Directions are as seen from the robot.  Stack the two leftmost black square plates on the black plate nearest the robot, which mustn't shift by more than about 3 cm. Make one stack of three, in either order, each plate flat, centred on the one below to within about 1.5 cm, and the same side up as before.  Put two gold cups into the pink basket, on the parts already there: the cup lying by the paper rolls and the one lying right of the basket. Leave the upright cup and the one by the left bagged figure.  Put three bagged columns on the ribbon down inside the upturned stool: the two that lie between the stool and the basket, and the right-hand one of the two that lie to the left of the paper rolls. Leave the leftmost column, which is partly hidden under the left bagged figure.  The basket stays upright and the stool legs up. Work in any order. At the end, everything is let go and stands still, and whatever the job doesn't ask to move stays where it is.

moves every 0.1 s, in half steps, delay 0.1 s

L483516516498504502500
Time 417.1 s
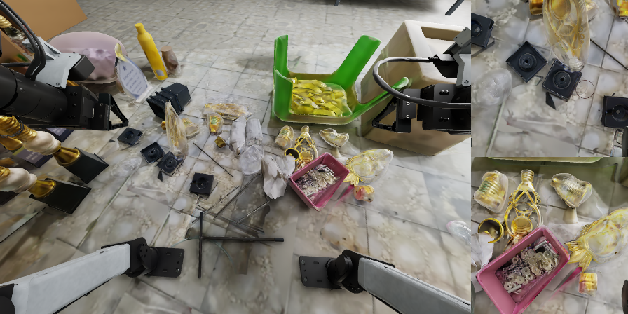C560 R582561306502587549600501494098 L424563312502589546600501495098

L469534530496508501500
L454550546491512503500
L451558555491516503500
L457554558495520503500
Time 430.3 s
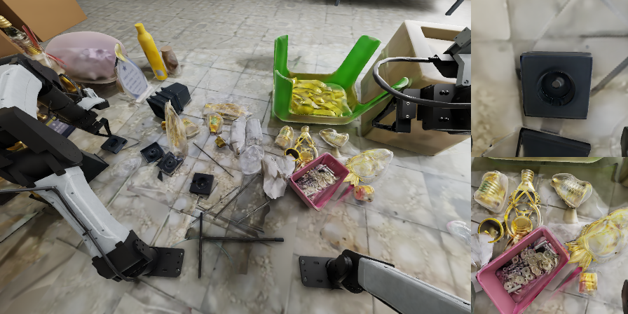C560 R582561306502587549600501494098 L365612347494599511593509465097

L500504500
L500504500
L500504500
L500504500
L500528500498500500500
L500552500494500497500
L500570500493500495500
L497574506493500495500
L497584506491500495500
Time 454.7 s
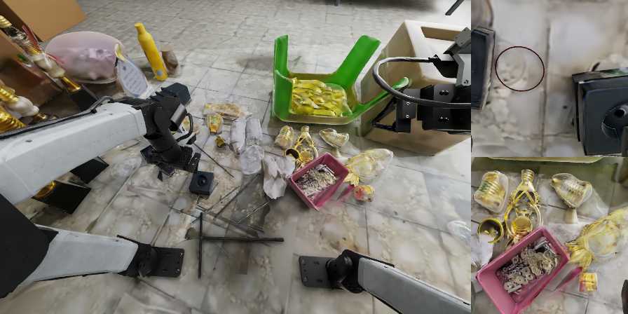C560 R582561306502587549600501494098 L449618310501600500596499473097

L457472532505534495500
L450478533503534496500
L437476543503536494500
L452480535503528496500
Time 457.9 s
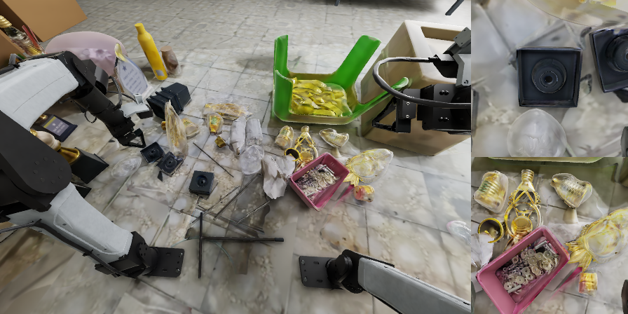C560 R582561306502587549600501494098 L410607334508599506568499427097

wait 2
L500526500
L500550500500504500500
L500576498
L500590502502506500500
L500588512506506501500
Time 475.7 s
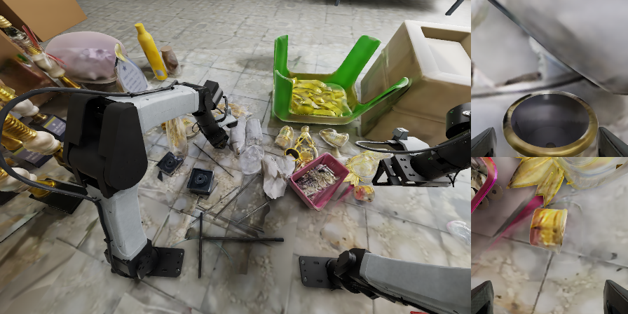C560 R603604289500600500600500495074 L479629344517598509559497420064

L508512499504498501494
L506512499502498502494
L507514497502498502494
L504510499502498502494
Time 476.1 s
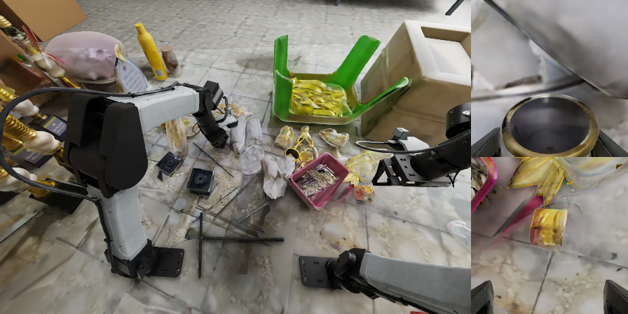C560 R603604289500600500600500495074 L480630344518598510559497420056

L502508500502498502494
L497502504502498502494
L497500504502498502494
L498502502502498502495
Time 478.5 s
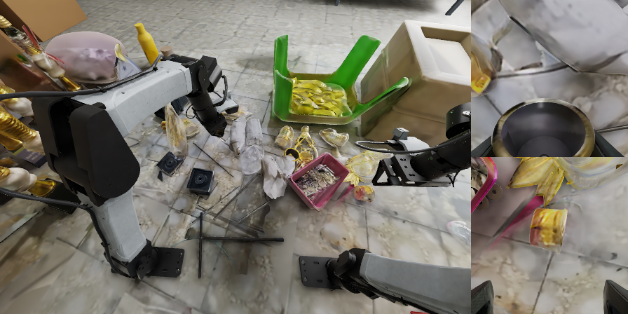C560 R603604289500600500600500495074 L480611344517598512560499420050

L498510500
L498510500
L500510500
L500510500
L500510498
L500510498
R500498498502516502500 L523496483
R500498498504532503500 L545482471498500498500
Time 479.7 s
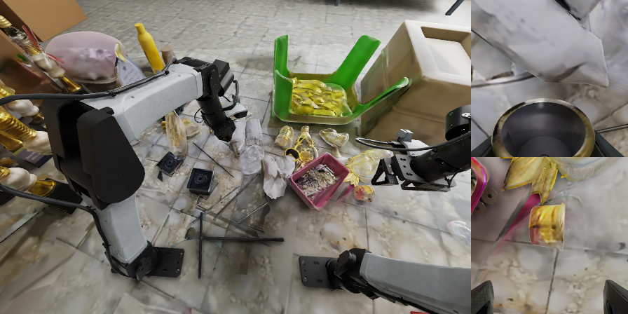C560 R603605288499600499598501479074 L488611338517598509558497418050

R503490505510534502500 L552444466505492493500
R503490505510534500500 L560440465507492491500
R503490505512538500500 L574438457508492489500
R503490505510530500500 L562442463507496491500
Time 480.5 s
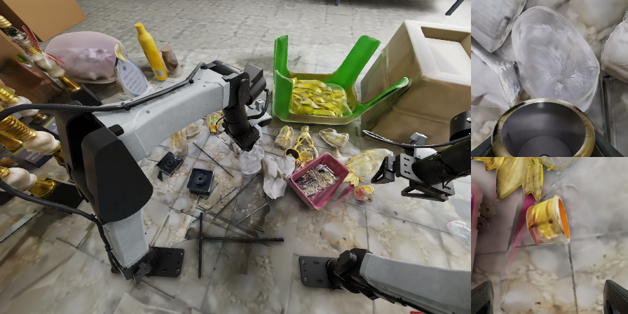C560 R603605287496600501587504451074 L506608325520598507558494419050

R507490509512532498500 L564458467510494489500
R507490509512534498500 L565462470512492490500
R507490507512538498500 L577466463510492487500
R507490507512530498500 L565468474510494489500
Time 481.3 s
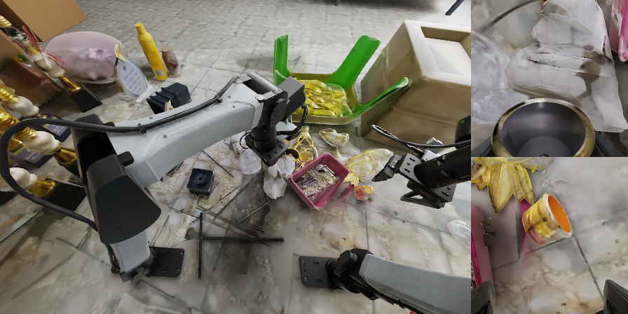C560 R603605286495600505570507429074 L523605310523597507557492419050

R509490509512532498500 L576498478507494491500
R509490509512534498500 L576504478507492493500
R507490507512538498500 L589504471507492491500
R509490507512530498500 L572500477507492493500
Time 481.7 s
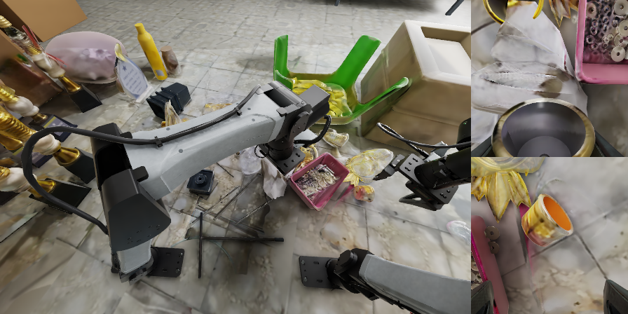C560 R603605286495600507559508420074 L533605304526596508557491419050

R509490507512532498500 L575498473505494491500
R509490509512534498500 L574498477505492491500
R509490509512534498500 L575500475505492491500
R509490509513530496500 L567502474505492493500
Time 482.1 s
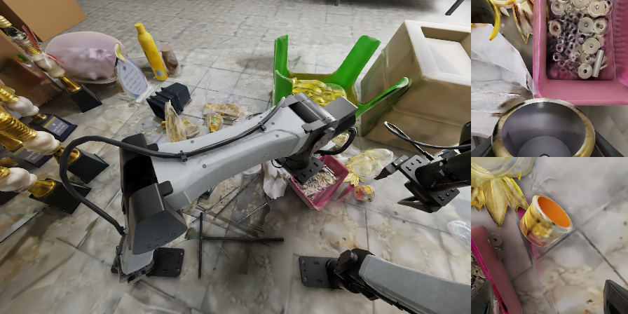C560 R603605286496600509547510412074 L543605299528596508557490419050

R511490508513530496500 L559502475505494495500
R511490508511528496500 L549500483505494495500
R511488508511526496500 L540500490505494497500
R511490510511524496500 L532502491504494499500
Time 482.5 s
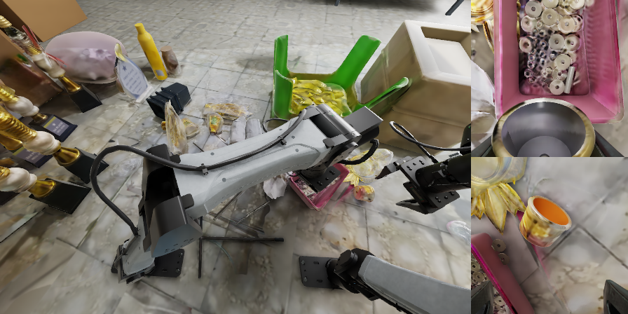C560 R603605285497599511535511407074 L551606294531595509557489419050

R511490508511520496500 L528502490504494499500
R511490508511518496500 L526504488504494501500
R511490510511518496500 L526504488504496499500
R509490509511514496500 L522502491
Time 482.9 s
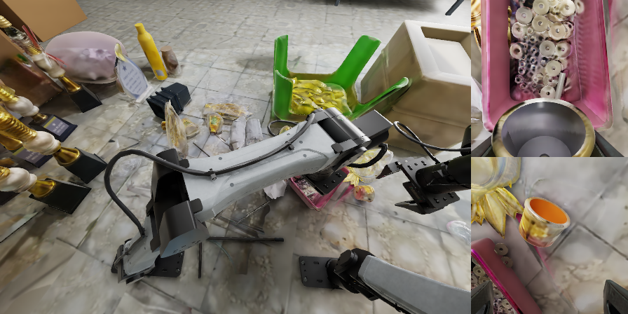C560 R603605285497599511528512405074 L554606293531595509558489419050

R509490507510526498500 L515504494
R509490507512540498500 L512502500
R511490506512552498500 L512502500
R511490506514558498500 L512502500
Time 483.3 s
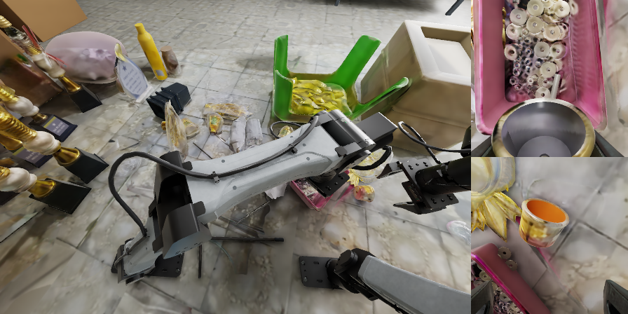C560 R602605285498599513516513402074 L554606292531595509557489419050

R513488506514560498500 L512502500
R513490506514562498500 L512502500
R513488508512546498500 L510502500
R513490510512530498500 L508500503
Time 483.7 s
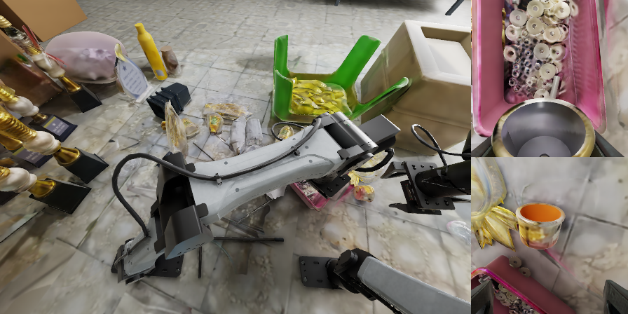C560 R602605284500599515490515402074 L555606292531595511558490419050

R513490510511518496500 L506498503
R513490510509510495500 L503496505
R511490510509508495500 L504498503
R511490510509506495500 L504498503
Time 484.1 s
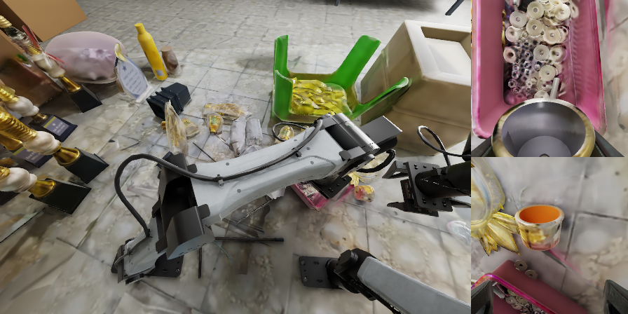C560 R602605284501599516482516403074 L556606292531595511559491420050

R509490507509504495500
R507492505505502495500
R504496503
hold
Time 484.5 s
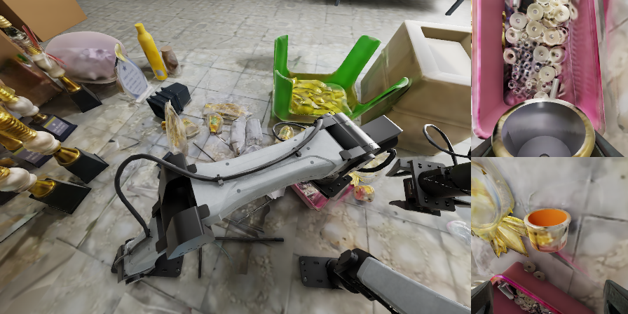C560 R604604285503598520480520404074 L556606292531594511559490420050

hold
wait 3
L505514509499500504500
L511532518499500508500
L511550518496500510500
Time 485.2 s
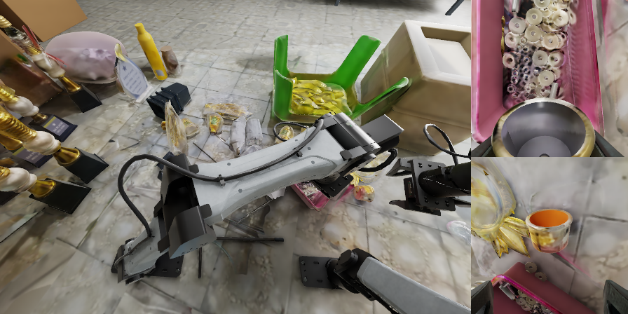C560 R604604285504598520480521404074 L558606293533594512559490420050

L498564514496502514500
L485548508496502514500
L487538506497502508500
L491534505
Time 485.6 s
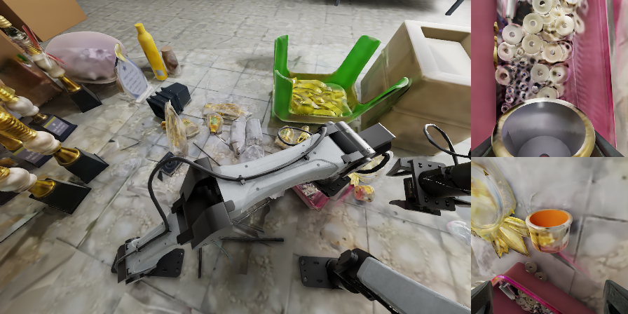C560 R604604285504598520480521404074 L561614295530595511559491420050

L493540503
L493532503
L495528503
L493528503
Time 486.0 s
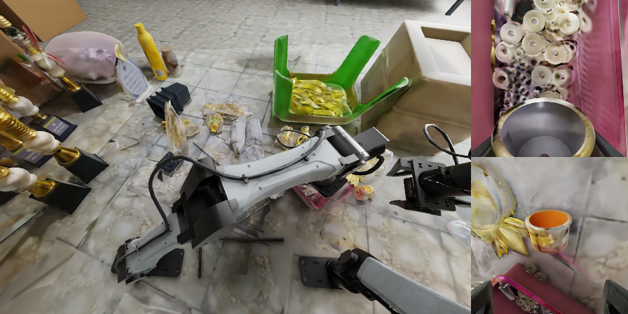C560 R604604285504598520480520404074 L561617295530595511559491420050

L491536503499502506500
L490538502499502506500
L490538502499502506500
L490538502497502506500
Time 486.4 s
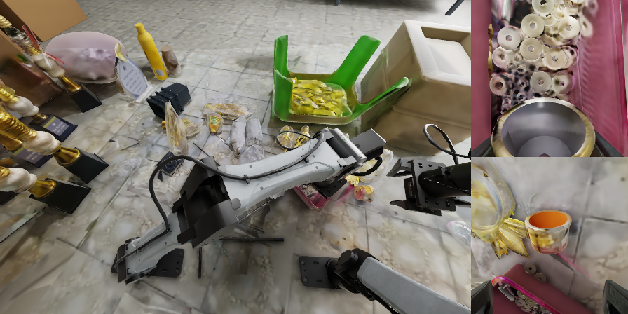C560 R604604285504598520480520404074 L562619295530595511559491420050

L490530502499502506500
L490526502499502506500
L488524500497502506500
L486524500497502508500
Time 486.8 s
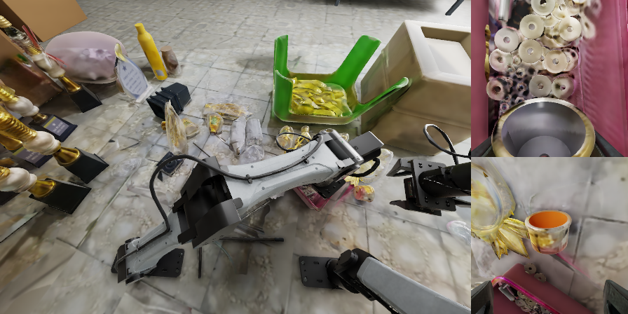C560 R604604285504598520480520404074 L562621296531594512559491420050

L484524500497502508500
L484524500497502508500
L486520500497502508500
L492510499
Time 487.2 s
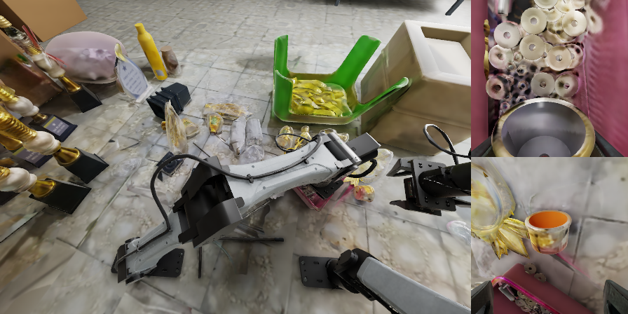C560 R604604285504598520480520404074 L561623296529595511559491420050

L494504497
L497498495
L497496495
L496496497
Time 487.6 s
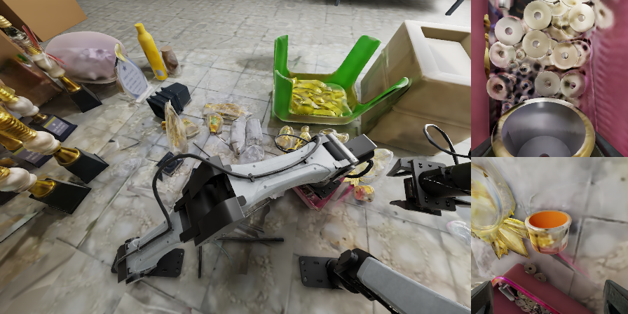C560 R604604285504598520480520404074 L561624296528595511559492419050

L496496497
L496496497
L498496498
L500494500
L500494500
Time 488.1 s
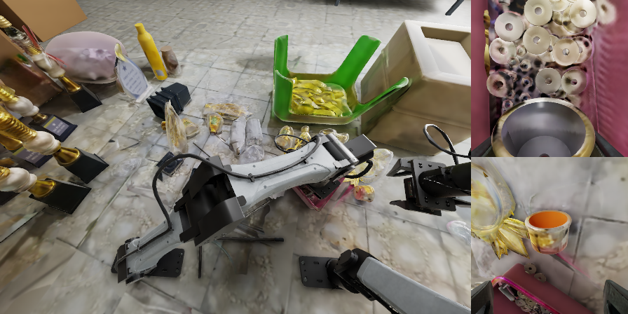C560 R604604285504598520480520404074 L560625296527596510559492419050

L502494500
L504494501502500498514
L504494501502500498513
L502494500500500498508
L502494500
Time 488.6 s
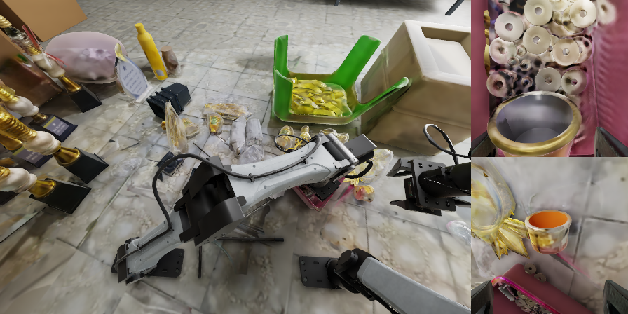C560 R604604285504598520480520404074 L560625296527596510559492419063

L502494498
L502496500
R503524507502498502500 L498470500503500496500
R504548513 L492446497
R507568519502496500500 L488422496503500494500
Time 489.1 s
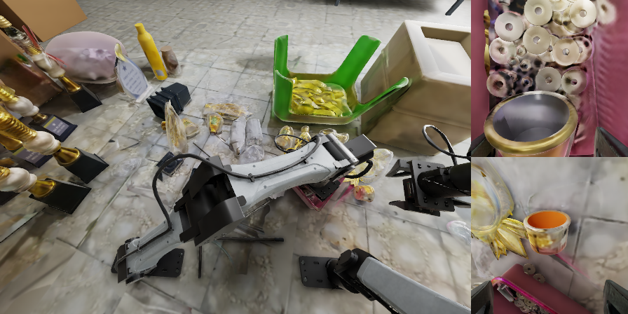C560 R604606285504598519479520404074 L560625296527596510559492419063

R511576530502494498500 L489398494503500492500
R515572533505496497500 L481384495504498488500
R515564533507496497500 L470380495504498488500
R515552531507498495500 L443400499503494492500
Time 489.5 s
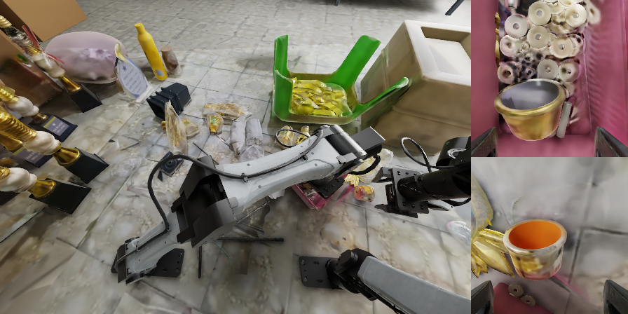C560 R603618286501599517480517403074 L559616295528595511558492419063

R514546528507498495500 L418430503500490498500
R512538524507498497500 L410460506500488502500
R509530520507500497500 L413472511500486500500
R509522518 L421472514503484496500
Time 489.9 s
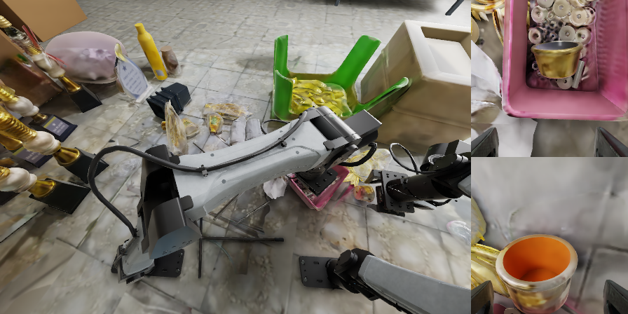C560 R604625288502598518481518403074 L546607295526596511561492421063

R508518515 L421468514503484492500
R506514513 L445466516505486491500
R502514510 L445466518505486491535
R501514508 L441470517505486491535
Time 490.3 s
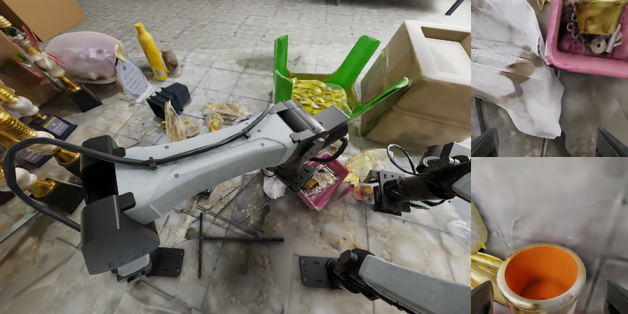C560 R605627289504598520481520404074 L533604296523597511566493425071

R501518508 L421476514503484494518
R501516508 L437474512505486495500
R501512508500500502495 L439472513505486493500
R501508508500500502495 L434476510505488495500
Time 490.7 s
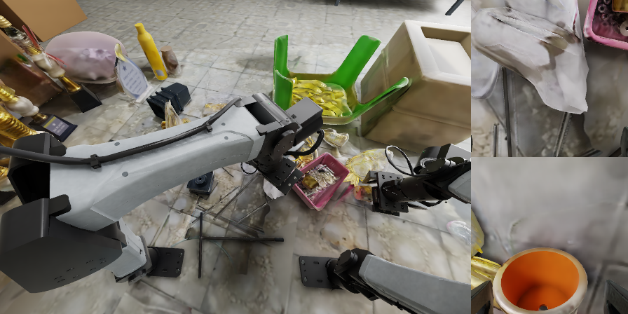C560 R605628289504598520481520404073 L522602297522597513571493430097

R501506508500500502494 L417480511505486497500
R501504508500500500494 L435480514505488497500
R501504508502500500494 L434478510505488497500
R501502506502500500494 L428484507504490499500
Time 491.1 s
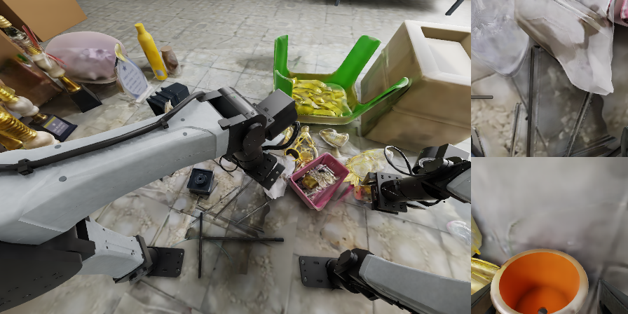C560 R605629289503598519482520404064 L511599299522597515576493435097

R501502504502500500494 L410486506504488501500
R502500502500500500494 L428486507504492499500
R500500502500500500494 L427484503504492501500
R500500502500500500494 L421488500502492502500
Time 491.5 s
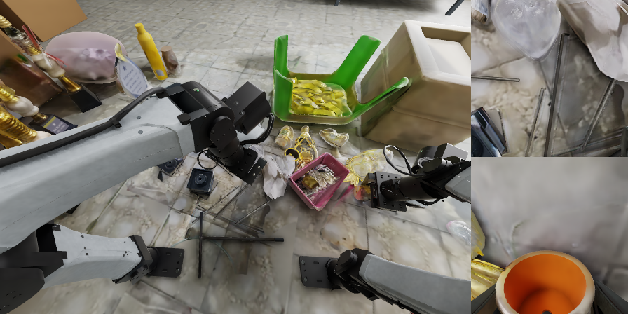C560 R605629289504598520482520404056 L499597301521596517580493440097

R500498502500500500494 L407492500499490504500
R500498502500500500494 L425490498500492502500
R500498502500500500495 L426490495500494502500
R500498502500500500507 L422494494499494504500
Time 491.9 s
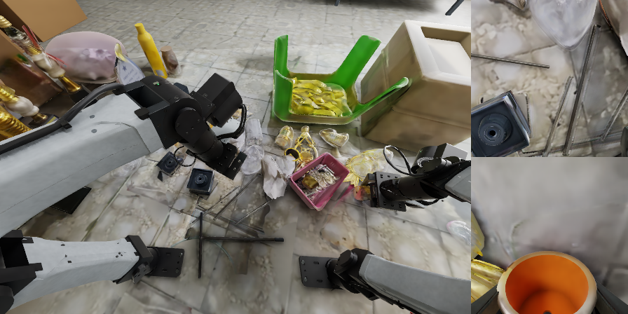C560 R605629290503598520482520404054 L487595303519596520584494446097

L406494495499492504500
L426494493497494504500
L429494491498496502500
L427496489498496502500
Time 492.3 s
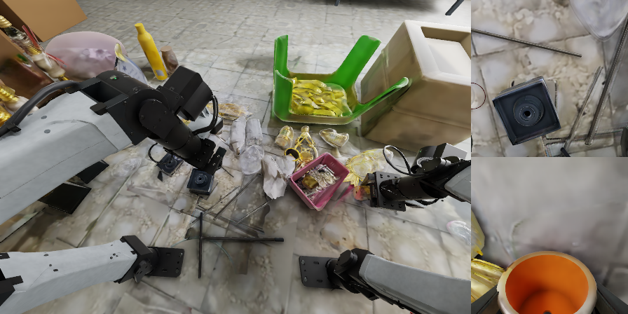C560 R605629290503598520482520404054 L475593305516596522587496452097

L412496490496494501500
L429496489498496502500
R502484500 L433496488498498502500
R502472498 L429498487496498501500
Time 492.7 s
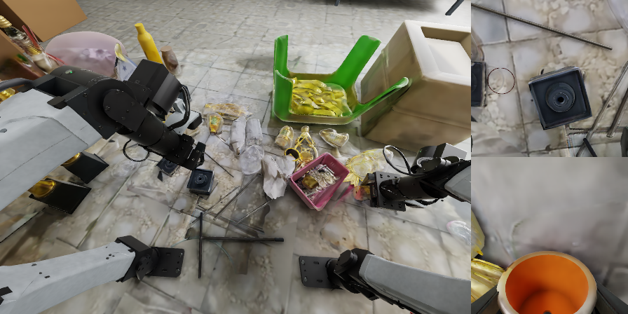C560 R605629290503598520482520404054 L462591306514596523590498457097

R502458498 L417496489496494501500
R499464494 L435498488
R496454489 L440496485498498500500
R494444487 L439494486498500500500
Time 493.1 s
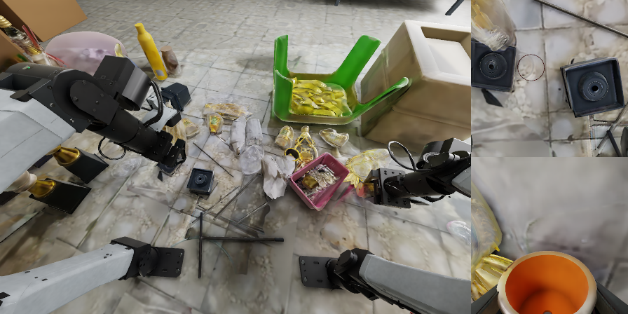C560 R606626291504598520482520404054 L450590307511597524593499463097

R496436487 L435494490498496500500
R494440487 L443494489
R492458485 L469492491500502498500
R491464482 L477490492
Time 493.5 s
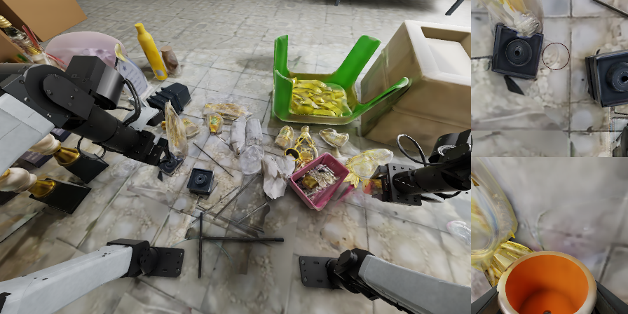C560 R606619291504598521482521404054 L439590307508597523595500468097

R492466485 L481488495503502496500
R494464487 L478488497
R496464489 L482486497
R496468489 L488488498505502497500
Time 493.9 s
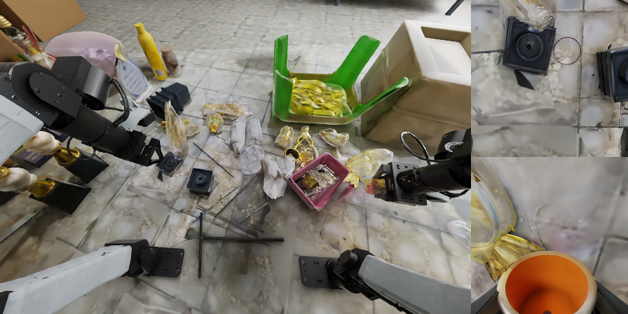C560 R606616290503598519481520404054 L434590307508597522595500469097

R496470489 L490488498
R496470489 L488488498
R496468489 L488488500503500496500
R498470490 L492488499
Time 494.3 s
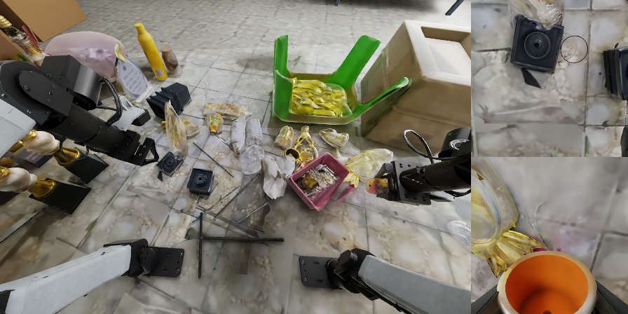C560 R606614290503598519481519404054 L431590307507597523595500469097

R498476490 L500492500
R498480490 L504494499
R498482490 L506496499
R497482491 L506496499
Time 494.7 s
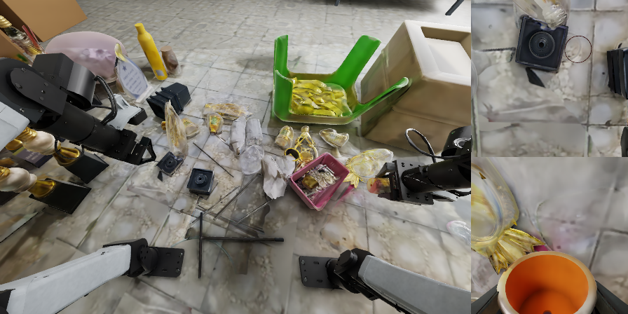C560 R605613290503598519481519404054 L430589307507597524595500469097

R497482491 L506496499
R499484494 L504496499
R501490496 L502496498
R500496498
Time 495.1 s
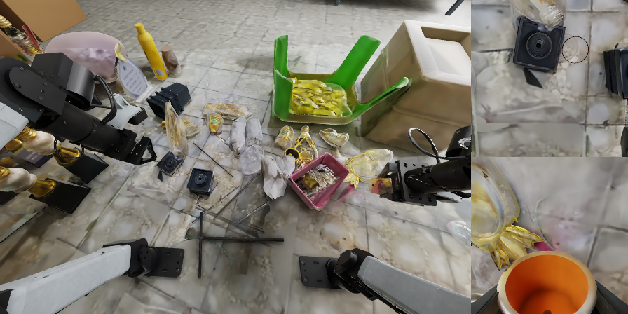C560 R605611289504598520481521404054 L430589307509597524595499469097

hold
hold
hold
hold
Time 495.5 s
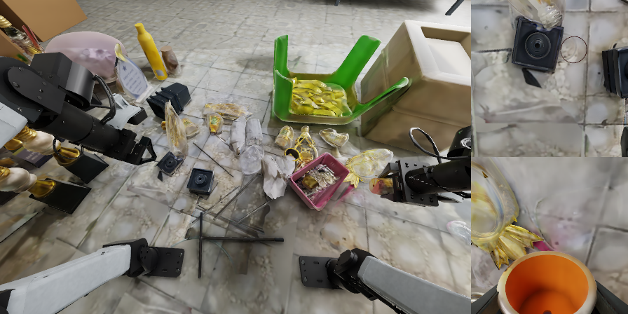C560 R605611289504598520482520404054 L431588307509597523595498469097

R495498505500484498500
R488494510499468496500
R482492513497454495500
R477490517495448493500
R473494516493444493500
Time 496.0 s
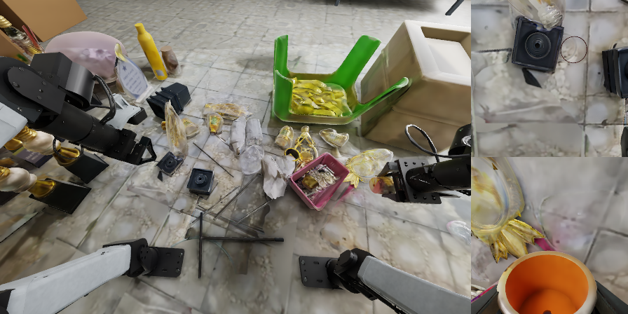C560 R604609290504598520495521402054 L431588307509597523595498469097

R472498514491442495500
R474500512489442494500
R476500510489442492500
R478504511487442492500
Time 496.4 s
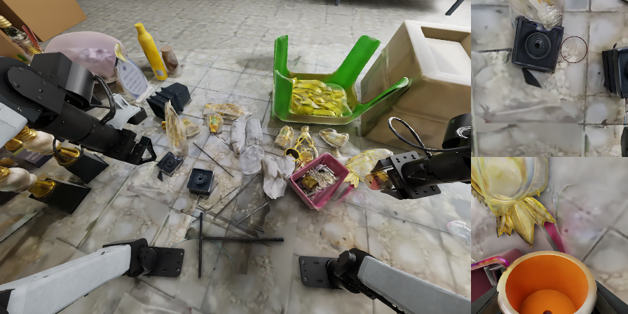C560 R600606293502598520523519405054 L431588307509597523595498469097

R478506509485444492500
R480506511485444492500
R480506511485444492500
R480506509487444492500
